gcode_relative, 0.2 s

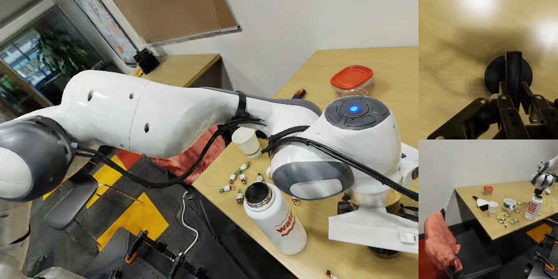R 452 -533 63, 0 1 -100, -15 99 1, 18. Camera 193 -622 647, 45 70 -55, 49 -71 -50

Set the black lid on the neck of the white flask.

G91 G1 X-1.0 Y3.0 Z44.0 A0.0 B0.0 C0.0 S0.0
